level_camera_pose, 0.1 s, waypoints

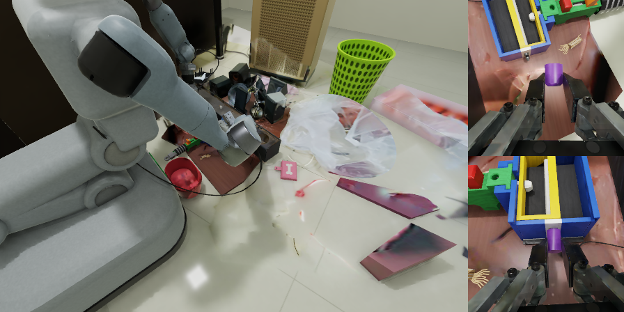R -92 853 909, -45 75 49, 72 -1 69, 15. L -233 752 1037, 6 90 -44, -88 -16 -45, 19. Camera 893, 0 74 68, 100 0 0
R477713477455575549572499569015 L442688509506590456412484455019

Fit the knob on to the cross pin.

R477713477454574550572499569000 L442701512514587452420481443000
